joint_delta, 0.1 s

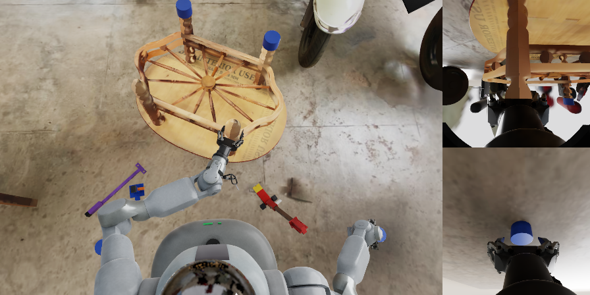R joints -76 58 60 59 -103 10 -45, 130 -807 64, -4 -61 -79, 100 -7 1, 96. L joints 23 -67 45 -91 130 -4 43, 596 -97 353, 89 -38 -26, 40 92 0, 73. Camera 149 -5 1426, 31 -3 -95, -1 -100 2

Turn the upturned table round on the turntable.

R500498502499503503500501 L500499500501501499500521
